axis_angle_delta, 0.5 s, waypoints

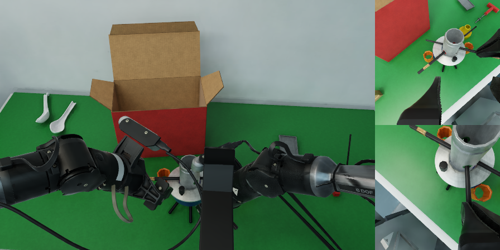R 215 -28 120, 31 35 -88, 62 -78 -9, 6. L 197 97 210, 48 -39 -78, -62 -78 1, 75. Camera -196 11 752, 71 3 -70, 5 -100 0

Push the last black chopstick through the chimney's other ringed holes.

right position: 2.0 1.7 -0.1; rotation: 0.64 -0.75 0.16 0.1; gripper: 0.0
left position: 0.0 0.0 0.0; gripper: 7.5
